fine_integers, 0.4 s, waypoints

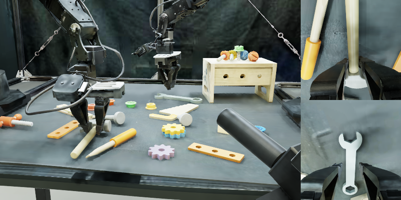R 204 -55 46, -1 -3 -100, 96 -29 0, 28. L -159 91 24, 0 -1 -100, 2 100 -1, 14. Camera -755 -118 270, 95 13 -27, 13 -99 0
20404,-5547,4604,25121,18602,-421,2827,-15869,9113,2404,367,31408,-172,1437

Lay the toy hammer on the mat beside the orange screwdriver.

20953,-5053,5068,25259,18586,-60,2774,-15721,9604,1838,389,31354,14,0
